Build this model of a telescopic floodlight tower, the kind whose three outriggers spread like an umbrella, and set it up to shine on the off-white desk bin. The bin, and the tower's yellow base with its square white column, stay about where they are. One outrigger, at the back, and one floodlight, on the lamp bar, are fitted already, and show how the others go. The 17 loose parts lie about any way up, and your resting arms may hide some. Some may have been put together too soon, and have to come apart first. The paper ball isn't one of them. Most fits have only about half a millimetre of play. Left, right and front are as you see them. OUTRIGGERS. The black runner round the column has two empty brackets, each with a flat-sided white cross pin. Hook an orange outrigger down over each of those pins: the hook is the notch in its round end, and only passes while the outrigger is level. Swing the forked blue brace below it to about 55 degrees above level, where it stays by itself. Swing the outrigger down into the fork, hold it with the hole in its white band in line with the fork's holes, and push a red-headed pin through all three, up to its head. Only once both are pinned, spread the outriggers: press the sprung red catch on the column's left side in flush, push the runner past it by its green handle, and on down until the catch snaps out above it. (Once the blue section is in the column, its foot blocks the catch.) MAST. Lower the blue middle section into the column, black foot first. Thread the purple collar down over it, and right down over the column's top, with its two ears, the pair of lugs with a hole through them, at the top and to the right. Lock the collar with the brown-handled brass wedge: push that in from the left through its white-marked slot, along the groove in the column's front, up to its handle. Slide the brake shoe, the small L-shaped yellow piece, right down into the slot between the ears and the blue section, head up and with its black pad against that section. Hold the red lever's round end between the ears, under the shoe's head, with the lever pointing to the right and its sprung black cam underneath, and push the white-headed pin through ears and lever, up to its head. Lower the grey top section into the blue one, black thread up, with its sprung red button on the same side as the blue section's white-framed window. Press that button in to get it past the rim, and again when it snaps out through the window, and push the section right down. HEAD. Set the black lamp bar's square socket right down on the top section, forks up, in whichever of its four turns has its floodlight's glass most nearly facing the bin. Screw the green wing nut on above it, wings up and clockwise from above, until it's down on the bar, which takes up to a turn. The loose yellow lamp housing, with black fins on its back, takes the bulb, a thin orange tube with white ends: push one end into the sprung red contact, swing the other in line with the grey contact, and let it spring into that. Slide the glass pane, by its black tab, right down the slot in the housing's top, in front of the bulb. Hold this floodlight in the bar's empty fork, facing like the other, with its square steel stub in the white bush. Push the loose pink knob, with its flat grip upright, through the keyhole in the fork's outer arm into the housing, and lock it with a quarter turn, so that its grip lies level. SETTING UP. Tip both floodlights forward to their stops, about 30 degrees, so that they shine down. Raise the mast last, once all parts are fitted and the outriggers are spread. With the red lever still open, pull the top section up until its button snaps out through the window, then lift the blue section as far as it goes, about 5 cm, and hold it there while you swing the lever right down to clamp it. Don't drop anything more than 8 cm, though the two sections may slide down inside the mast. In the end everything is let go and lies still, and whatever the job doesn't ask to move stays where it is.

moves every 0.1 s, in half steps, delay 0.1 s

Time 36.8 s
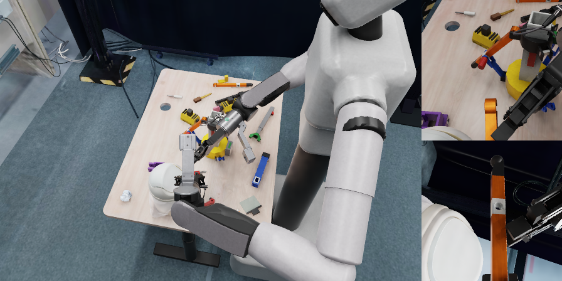C553 R486723396431517429503403474014e595697490 L486723386495570571600502505030e558660297

L501508518
L501508518
L499506512
L499506510
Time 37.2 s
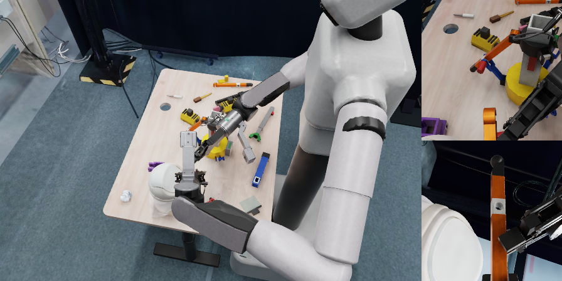C553 R486723396431516429503403474014e595697490 L486724389495570571600503504030e557662298

L499510512
L501512512
L501508510
L500504506502500498470
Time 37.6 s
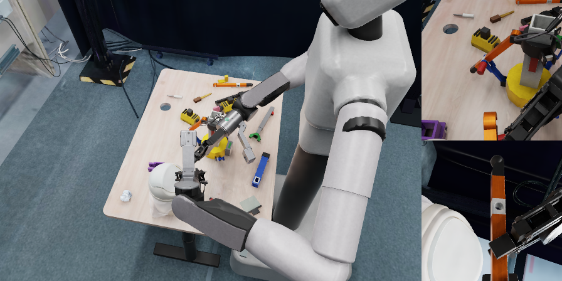C553 R486723396431516429503403474014e595697490 L486726391495570571600502504030e557664299

L500502502502500498470
L502500500500500498482
L502500502500500500487
L502500502500500500487
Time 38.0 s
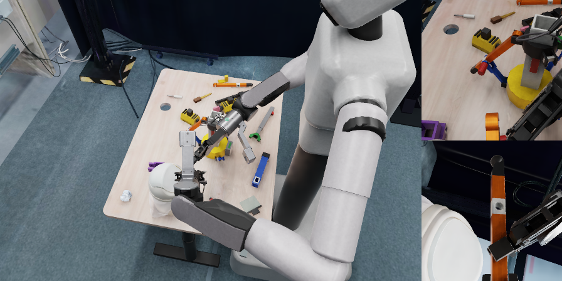C553 R487723396431517429503403474014e595697491 L486726391495570572600502505014e556664300

L502500502500502500487
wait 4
R500502500502500502514
R500500498502500502512
R500500498500500500509
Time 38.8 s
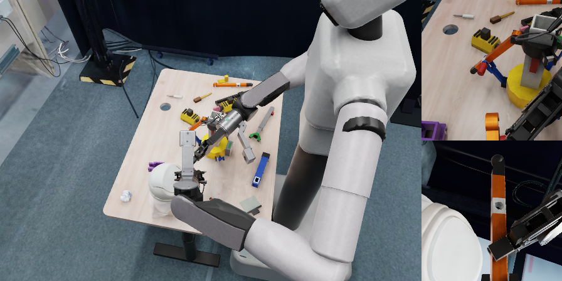C553 R486723396431516430504404474024e595697491 L486726391496570572600502504014e556665300

R502504498
R502504498
R502504498
R502504498
R502504498
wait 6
R515500511
R530500524502498498500
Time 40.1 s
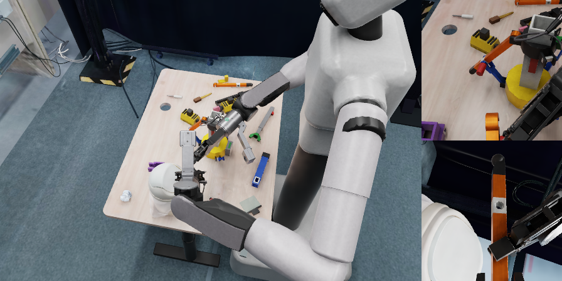C553 R487723397431516429504404474025e597696492 L486726391496570572600502504014e556665300

R539498539
R539492547
R529492536497504486506
R516494525492508471506
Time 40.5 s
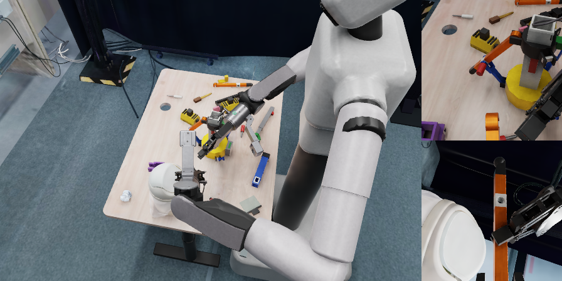C553 R495723404432520429498403474027e602694498 L486726391496570572600502504014e556665300

R514486529490508467500
R517484539492508467500
R524482554492508469500
R530480560492506469500
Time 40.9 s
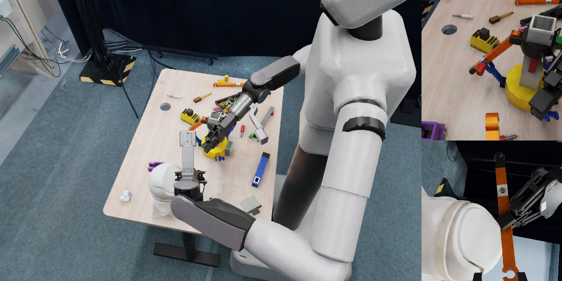C553 R498720411435532431473405482030e608691502 L486726391496570572600502504014e556665300

R531484568494506469500
R531484568494506473500
R524490554497506482500
R526494554497506482500
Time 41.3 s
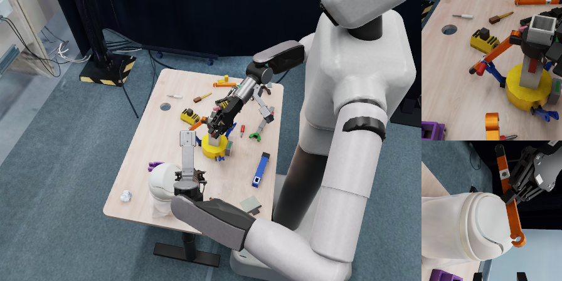C553 R504718421439540431455411488030e613685509 L486726391496570572600502504014e556665300

R532492560496506478500
R527494564497506480500
R529498564497504480500
R533502567498504478500
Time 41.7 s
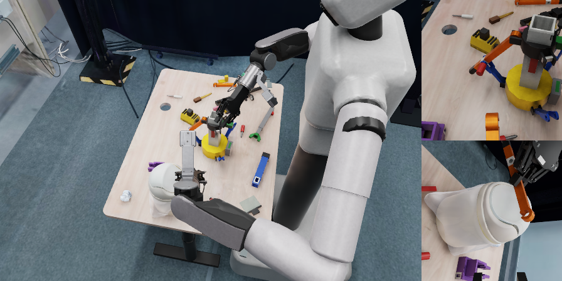C553 R510716432444546431441419494030e618677516 L486726391496570572600502504014e556665300

R533502567498504478500
R533506565498504478500
R535510569498506478500
R535514569498506478500
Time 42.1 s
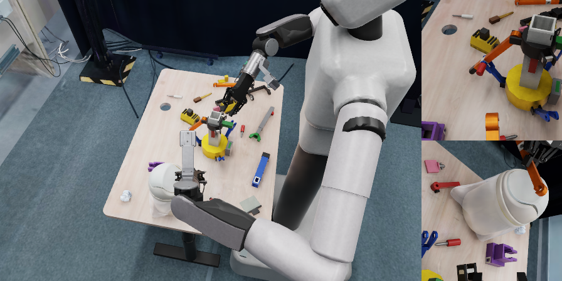C553 R518716447450553431427431500030e622665524 L486726391496570572600502504014e556665300

R535522569498504476500e517454517
R535526567498504476500e515462513
R531526564498506478500
R533534563498504476500
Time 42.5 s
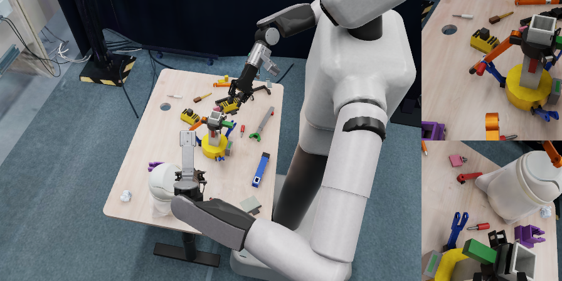C553 R524720459457558430417445505030e625656527 L486726391496570572600502504014e556665300

R531538562496504476500
R528538560496506478500
R526546554498506478500
R524554550496504476500
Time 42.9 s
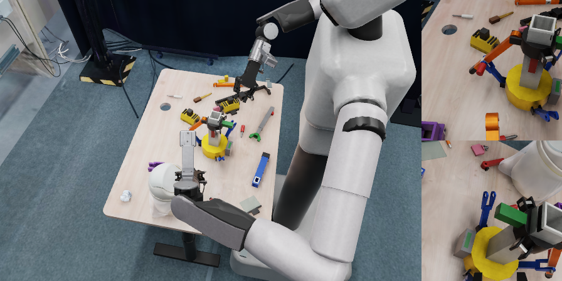C553 R531728470465562429409460510030e624653529 L486726391496570572600502504014e556665300

R523554546496504476500
R515558541497506480500
R511562535495504482500
R512564529493504479500
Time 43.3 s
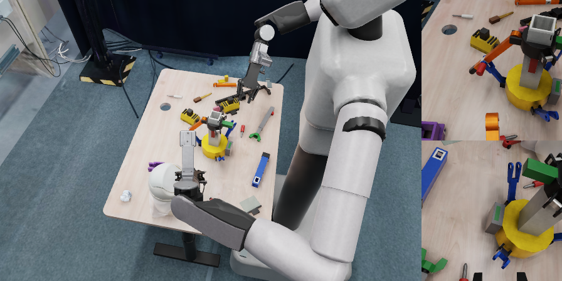C553 R535739478473564428404474513030e621656529 L486726391496570572600502504014e556665300

R504564524495506482500
R501566518495506484500
R501562514495504486500
R497540510499502492500
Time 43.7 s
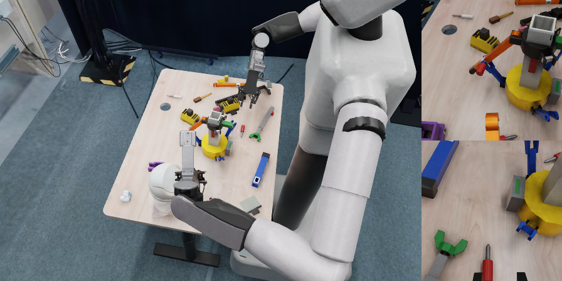C553 R538754482481564426402490517030e617666525 L486726391496570572600502504014e556665300

R496532506498502494500
R498534504499502492500
R500534502499502492500
R498526502
